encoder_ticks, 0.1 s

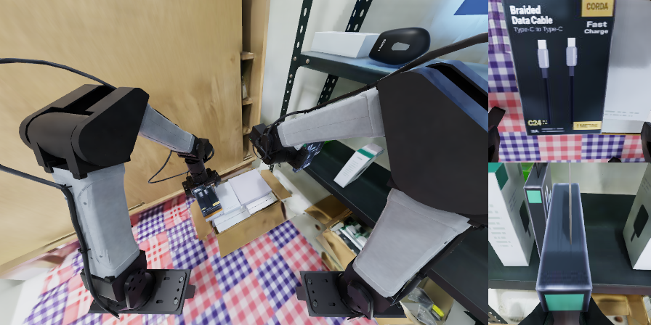R joints 30 107 68 -42 68 81, 377 -213 528, 51 -78 -37, -83 -55 2, 14. L joints -12 119 64 -36 1 -44, 324 178 345, -2 -1 -100, 53 -85 -1, 98. Camera -6 0 863, 69 1 -72, 1 -100 0
2388,3269,2818,1565,2824,2965,14,1910,3400,2774,1637,2055,1545,98

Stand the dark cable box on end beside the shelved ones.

2378,3266,2821,1554,2857,2971,0,1910,3400,2774,1637,2053,1544,98
